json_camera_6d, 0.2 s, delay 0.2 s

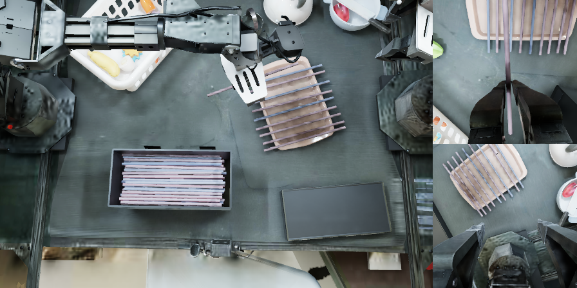R 289 -182 602, -31 10 95, 28 -94 19, 62. L 57 -130 730, 19 14 97, 34 92 -20, 5. Camera 838, -3 -21 -98
{"right": {"position": [0.289, -0.182, 0.602], "rotation": [-0.908, -0.324, -0.265, 0.281, -0.941, 0.188], "gripper": 0.062}, "left": {"position": [0.057, -0.130, 0.730], "rotation": [0.922, -0.367, -0.126, 0.340, 0.920, -0.195], "gripper": 0.005}}

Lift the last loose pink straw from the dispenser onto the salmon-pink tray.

{"right": {"position": [0.289, -0.182, 0.602], "rotation": [-0.908, -0.326, -0.263, 0.283, -0.940, 0.188], "gripper": 0.062}, "left": {"position": [0.090, -0.162, 0.771], "rotation": [0.926, -0.356, -0.127, 0.328, 0.924, -0.196], "gripper": 0.000}}
